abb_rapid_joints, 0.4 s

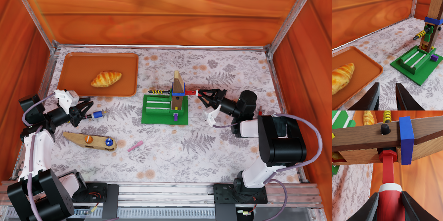R joints 3 96 28 60 -56 -92, 362 -157 162, 53 84 -9, 12 2 99, 26. L joints 25 61 33 -13 68 39, 288 269 211, 65 -72 -25, -74 -67 0, 16. Camera -146 5 957, 48 -2 -88, 0 -100 3
T_ROB_R: MoveAbsJ [2.8,96.1,28.1,59.8,-56.4,-91.6], vmax, fine, tool0;
T_ROB_R: g_MoveTo 26.2;
T_ROB_L: MoveAbsJ [25.3,60.9,33.3,-12.8,68.2,39.1], vmax, fine, tool0;
T_ROB_L: g_MoveTo 16.4;

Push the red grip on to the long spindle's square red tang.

T_ROB_R: MoveAbsJ [2.9,95.9,28.1,58.2,-55.9,-91.7], vmax, fine, tool0;
T_ROB_R: g_MoveTo 0.0;
T_ROB_L: g_MoveTo 16.1;
